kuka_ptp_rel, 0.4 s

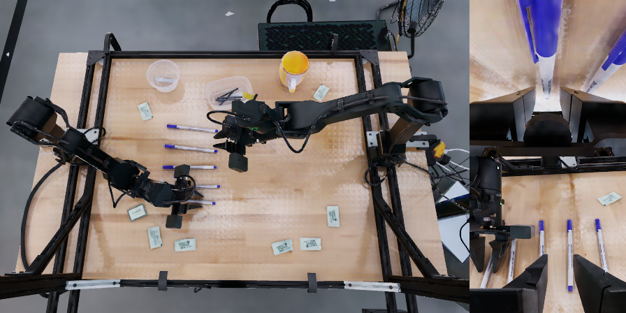R joints 2 100 67 -4 2 2, -4 35 163, 3 80 -60, 100 -4 0, 20. L joints -27 103 32 28 -17 -15, -138 97 11, -7 -76 -65, 100 -9 1, 24. Camera -309 -17 972, 31 1 -95, 1 -100 -1

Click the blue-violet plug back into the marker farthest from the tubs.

R: GRIP(20.8)
L: PTP_REL {A1 -0.06, A2 -4.21, A3 1.27, A4 -5.49, A5 -0.07, A6 -0.04}
L: GRIP(24.2)
